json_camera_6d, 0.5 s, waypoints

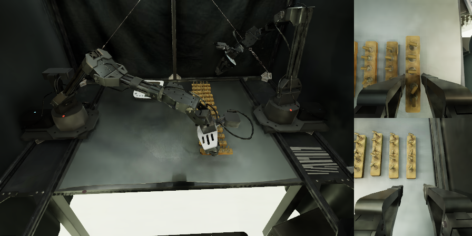R 239 -270 1148, -63 61 48, 0 -62 79, 27. L 136 118 712, 43 70 57, 2 62 -78, 22. Camera 588, -1 -79 -62
{"right": {"position": [0.239, -0.270, 1.148], "rotation": [-0.773, -0.498, -0.393, -0.003, -0.617, 0.787], "gripper": 0.027}, "left": {"position": [0.136, 0.118, 0.712], "rotation": [0.900, -0.352, -0.255, 0.021, 0.620, -0.784], "gripper": 0.022}}

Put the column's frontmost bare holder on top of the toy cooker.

{"right": {"position": [0.239, -0.270, 1.148], "rotation": [-0.773, -0.498, -0.393, -0.003, -0.617, 0.787], "gripper": 0.027}, "left": {"position": [0.044, 0.005, 0.834], "rotation": [0.898, -0.357, -0.258, 0.021, 0.620, -0.784], "gripper": 0.000}}
